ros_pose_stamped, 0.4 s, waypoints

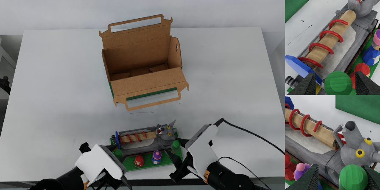R 170 -81 138, 58 60 -54, 70 -72 -4, 44. L 151 77 138, 55 -57 -61, -71 -70 1, 42. Camera 4 -3 850, 42 1 -91, 0 -100 -1
right_pose: {position: {x: 0.1696, y: -0.0810, z: 0.1377}, orientation: {x: -0.818, y: -0.322, z: -0.435, w: 0.196}}
right_gripper: {position: 0.0438}
left_pose: {position: {x: 0.1506, y: 0.0768, z: 0.1380}, orientation: {x: 0.829, y: -0.342, z: 0.406, w: 0.176}}
left_gripper: {position: 0.0418}

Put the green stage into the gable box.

right_pose: {position: {x: 0.1763, y: -0.0867, z: 0.1405}, orientation: {x: -0.814, y: -0.323, z: -0.449, w: 0.178}}
right_gripper: {position: 0.0000}
left_pose: {position: {x: 0.1515, y: 0.0792, z: 0.1369}, orientation: {x: 0.831, y: -0.340, z: 0.407, w: 0.170}}
left_gripper: {position: 0.0000}
